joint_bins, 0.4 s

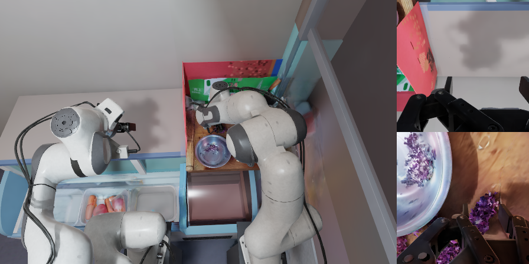R joints 23 29 -5 -117 4 144 88, 566 -77 44, -2 -1 -100, 96 27 -2, 44. L joints 3 -64 9 -160 4 126 4, 345 314 405, 48 0 -88, -3 100 -2, 87. Camera -102 -1 1136, 51 2 -86, 0 -100 -2

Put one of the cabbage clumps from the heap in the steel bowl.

128 132 128 129 129 131 127 130 128 128 128 128 128 128 128 254
